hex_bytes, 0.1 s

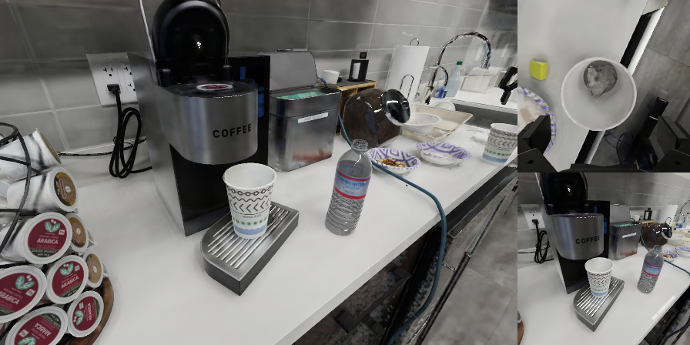R 774 168 732, 0 100 0, 85 0 -52, 85. Camera 357, 0 48 88, 100 -1 0

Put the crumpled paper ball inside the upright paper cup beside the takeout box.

done
